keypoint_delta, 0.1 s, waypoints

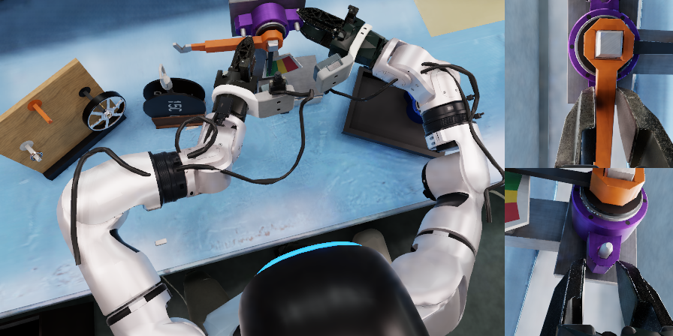R 81 473 385, -85 7 53, -10 -99 -3, 23. L -5 471 333, 22 8 97, 5 99 -9, 14. Camera 720, 0 96 28, 100 0 0

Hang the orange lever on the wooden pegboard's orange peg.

R500500500499495500500505500 L502497483498489501500517499
